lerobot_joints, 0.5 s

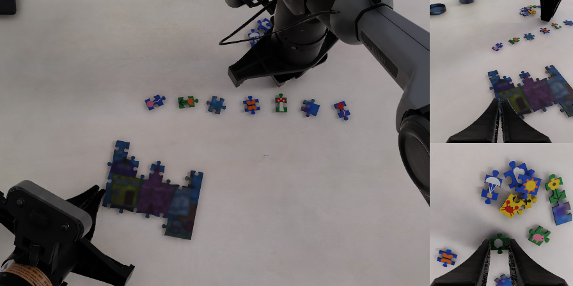R joints 22 125 -86 0 55 -6, 380 -146 15, -1 -1 -100, 48 -88 1, 18. L joints -71 106 -12 -43 -61 2, 208 79 42, 74 -40 -54, -48 -88 -1, 2. Camera 19 -10 831, 31 -6 -95, -1 -100 6
{"right_j1.pos": 22.2, "right_j2.pos": 125.4, "right_j3.pos": -85.6, "right_j4.pos": -0.3, "right_j5.pos": 55.4, "right_j6.pos": -6.4, "right_grip.pos": 18, "left_j1.pos": -70.8, "left_j2.pos": 105.6, "left_j3.pos": -12.3, "left_j4.pos": -43.1, "left_j5.pos": -60.9, "left_j6.pos": 2.2, "left_grip.pos": 2}

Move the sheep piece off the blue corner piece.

{"right_j1.pos": 22.3, "right_j2.pos": 125.6, "right_j3.pos": -85.5, "right_j4.pos": -0.3, "right_j5.pos": 55.1, "right_j6.pos": -6.4, "right_grip.pos": 31, "left_j1.pos": -70.8, "left_j2.pos": 105.6, "left_j3.pos": -12.3, "left_j4.pos": -43.1, "left_j5.pos": -60.9, "left_j6.pos": 2.2, "left_grip.pos": 1}
